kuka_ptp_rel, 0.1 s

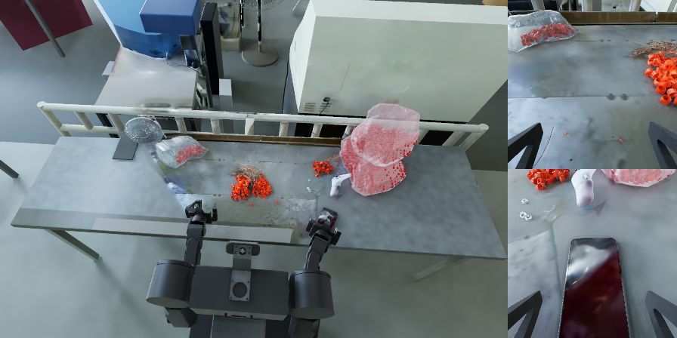R joints 7 4 -13 -109 -3 -12 46, 384 -350 51, 77 -33 -55, -40 -92 -1, 99. L joints -4 -4 2 104 6 -1 -32, 441 229 63, 93 -1 -37, 0 -100 3, 99. Camera -156 -38 1316, 55 3 -84, 7 -100 1

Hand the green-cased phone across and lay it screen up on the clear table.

R: PTP_REL {A1 0.02, A2 -0.01, A3 -0.03, A4 0.39, A5 -0.14, A6 0.05, A7 -0.54}
